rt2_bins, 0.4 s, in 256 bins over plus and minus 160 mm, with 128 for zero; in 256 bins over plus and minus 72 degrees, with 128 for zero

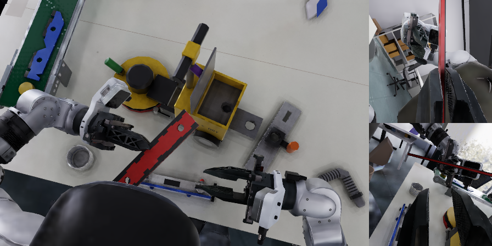R 156 -59 209, -5 100 -1, 89 5 46, 21. L 190 54 217, -16 -96 24, -24 28 93, 5. Camera 83 -36 761, 27 7 -96, 24 -97 0

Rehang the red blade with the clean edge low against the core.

0 130 138 144 98 78 141 186 128 128 128 128 128 128 255
